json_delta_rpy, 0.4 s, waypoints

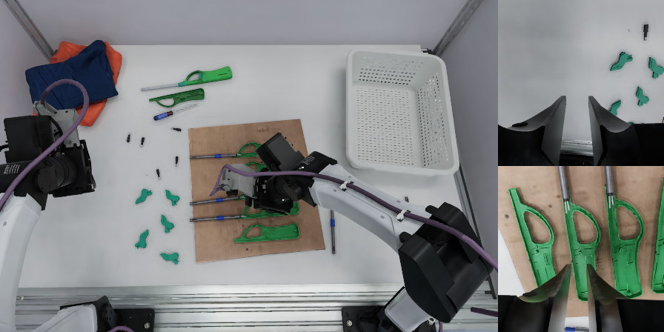R 255 -49 60, 0 43 -90, 100 -8 -3, 19. L 277 347 151, 48 6 -88, 12 -99 0, 21. Camera 10 10 870, 39 -2 -92, -1 -100 1

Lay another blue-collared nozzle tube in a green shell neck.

{"right": {"position": {"x": -10.1, "y": -136.4, "z": 10.1}, "rotation": {"roll": 2.2, "pitch": -2.2, "yaw": -24.2}, "grip": 0.31}, "left": {"position": {"x": 0.1, "y": -0.1, "z": 0.0}, "rotation": {"roll": 0.0, "pitch": -0.1, "yaw": 0.0}, "grip": 0.22}}
